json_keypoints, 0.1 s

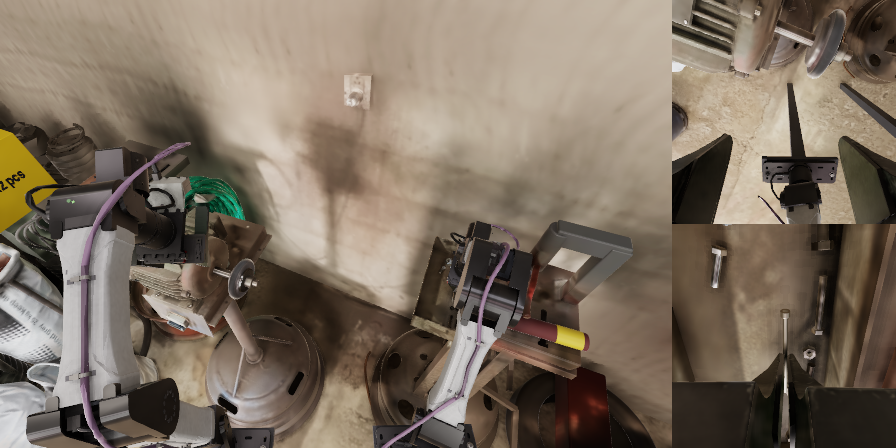R 403 -390 949, 33 -15 -93, -42 -91 0, 3. L 269 256 1309, 47 -1 -88, 0 -100 1, 87. Camera -92 -43 1823, 65 1 -76, -1 -100 -2
{"right": {"points": [364.3, -371.1, 1061.4, 408.2, -379.2, 949.4, 398.8, -399.8, 949.5]}, "left": {"points": [213.2, 257.1, 1414.8, 269.5, 202.7, 1309.2, 269.5, 309.7, 1308.4]}}

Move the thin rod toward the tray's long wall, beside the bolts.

{"right": {"points": [367.3, -371.8, 1048.5, 408.0, -378.6, 935.4, 399.8, -396.9, 935.3]}, "left": {"points": [213.2, 257.1, 1414.8, 269.5, 202.7, 1309.3, 269.5, 309.7, 1308.4]}}
